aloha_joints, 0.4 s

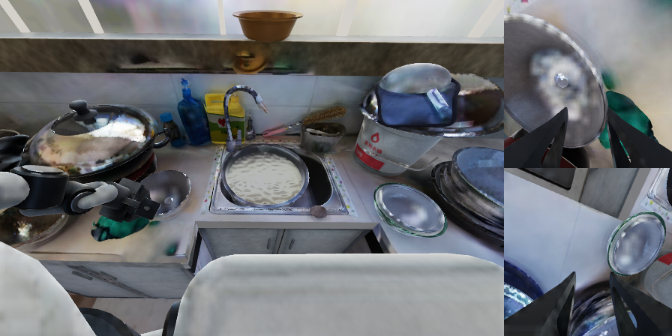R joints -83 133 -96 -112 -28 -46 -32, 170 -443 185, 31 12 -94, 89 32 33, 40. L joints -84 84 -111 -99 -12 -12 -24, 351 377 71, 30 -11 -95, -89 33 -32, 45. Torso joints 600. Base. Camera 64 60 533, 70 -1 -72, -1 -100 1
[-1.469, 1.462, -1.935, -1.720, -0.216, -0.207, -0.418, 0.50, -1.446, 2.317, -1.669, -1.954, -0.491, -0.800, -0.557, 0.44, 0.600, 0.000, 0.000, 0.000]

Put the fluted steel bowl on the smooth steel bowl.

[-1.440, 1.451, -1.937, -1.717, -0.216, -0.194, -0.401, 0.50, -1.446, 2.317, -1.669, -1.954, -0.491, -0.800, -0.557, 0.44, 0.600, 0.000, 0.000, 0.000]
